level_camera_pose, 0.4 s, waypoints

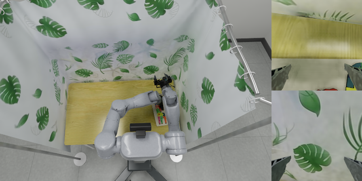R 192 1077 696, -18 25 95, 98 1 19, 78. L 256 1341 537, 52 85 9, 17 0 -98, 78. Camera 1401, -1 89 46, 100 1 0
R548769424482525595598501519078 L564835384552585509517500402078

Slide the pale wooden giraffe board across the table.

L574840382552585509517500402078
